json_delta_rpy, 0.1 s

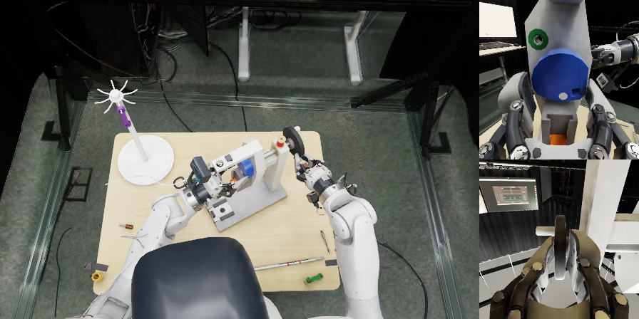R 512 -249 277, 86 45 -24, -47 88 -2, 15. L 464 -75 300, 47 -84 27, -88 -47 7, 66. Camera 17 -44 1255, 44 -3 -90, -1 -100 2

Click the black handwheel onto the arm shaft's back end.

{"right": {"position": {"x": -0.8, "y": 1.6, "z": 0.1}, "rotation": {"roll": 0.0, "pitch": 0.3, "yaw": 0.5}, "grip": 0.00}, "left": {"grip": 0.19}}
